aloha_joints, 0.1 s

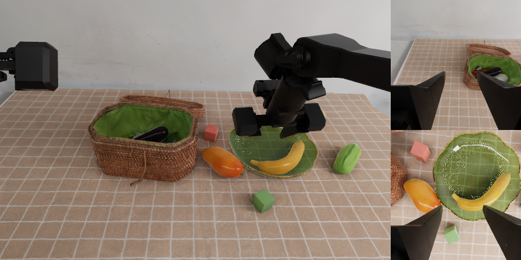R joints 21 114 101 -61 7 15, 421 -159 131, 30 -1 -95, 8 -100 3, 63. L joints 1 72 81 -48 0 1, 358 307 312, 78 2 -63, 1 -100 -1, 50. Camera -4 34 511, 76 -3 -65, -2 -100 3
[0.012, 1.259, 1.417, -0.837, -0.006, 0.012, 0.59, 0.366, 1.981, 1.759, -1.067, 0.119, 0.269, 0.73]

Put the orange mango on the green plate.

[0.012, 1.259, 1.417, -0.837, -0.006, 0.012, 0.59, 0.428, 1.866, 1.529, -0.804, 0.089, -0.019, 0.93]
